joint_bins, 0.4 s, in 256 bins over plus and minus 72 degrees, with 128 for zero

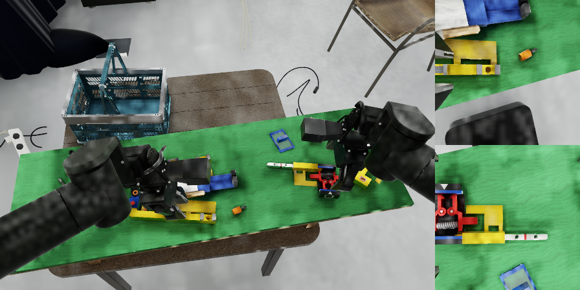R joints -48 -50 59 -91 6 48 74, 494 -305 206, 4 17 -99, 97 -24 0, 106. L joints -69 37 -87 -98 14 40 -62, 456 72 219, -8 -32 -94, -97 23 1, 29. Camera 143 37 937, 54 -9 -84, -17 -99 0

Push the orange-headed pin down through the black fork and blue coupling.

128 128 128 128 128 128 128 254 129 129 130 126 130 130 131 94
